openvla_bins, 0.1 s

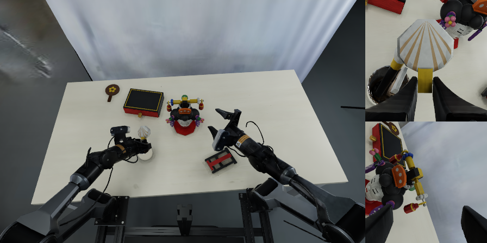R 123 -6 785, -55 -54 64, 31 -84 -44, 70. L -163 84 844, 40 -18 90, 90 -11 -42, 14. Camera 934, -1 -53 -85

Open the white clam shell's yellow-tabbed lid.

136 120 129 133 132 137 180 123 119 125 134 126 120 0
